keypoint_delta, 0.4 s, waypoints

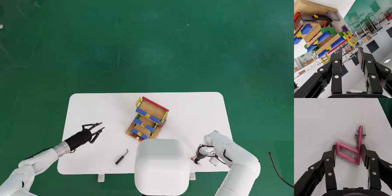R 351 1382 283, 4 100 -2, -53 0 -85, 44. L -259 1162 430, 63 42 65, -40 -54 74, 28. Camera 1393, 1 88 47, 100 -1 0

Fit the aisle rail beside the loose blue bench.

R501497497475499460522499536 L500500500498498503502503497
